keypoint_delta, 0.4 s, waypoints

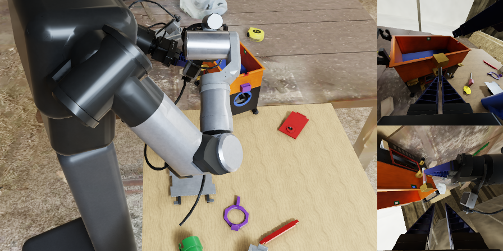R 29 632 959, -11 57 82, -91 -39 15, 29. L 24 736 969, 93 34 -15, -9 -20 -98, 9. Camera 895, 0 73 69, 100 0 0

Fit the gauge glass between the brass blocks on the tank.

R500500500500500500500500500 L501501500504491513503486496
